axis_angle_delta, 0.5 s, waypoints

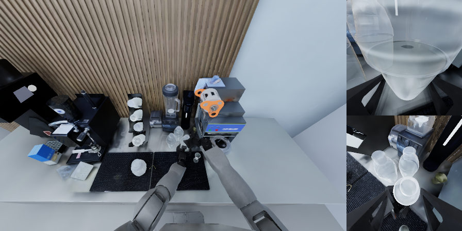R 617 -55 190, 61 50 -62, 63 -78 -1, 72. L 632 -46 37, 95 -27 -18, -27 -96 1, 89. Base. Camera 158 61 957, 69 0 -73, 0 -100 0

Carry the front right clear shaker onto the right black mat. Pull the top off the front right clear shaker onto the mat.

right position: 1.0 0.6 -0.8; rotation: 0.59 -0.49 -0.64 0.1; gripper: 7.4
left position: 0.0 -0.2 0.2; rotation: 0.66 -0.73 -0.18 0.5; gripper: 8.9
base: 0.0 0.0 0.0
